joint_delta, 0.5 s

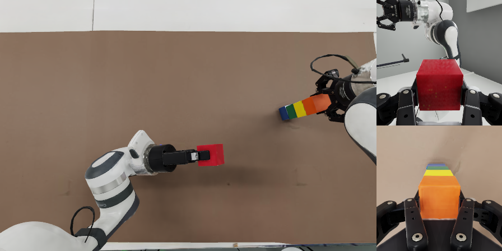R joints 0 7 1 -106 0 113 77, 594 -384 175, -1 0 -100, -97 -25 1, 50. L joints -24 16 -6 -133 -129 79 64, 451 -51 267, 7 -86 50, -4 50 86, 49. Camera 465 5 752, 12 -1 -99, -1 -100 1

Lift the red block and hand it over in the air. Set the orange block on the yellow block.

R499496501497500501500460 L501493500494500500499460
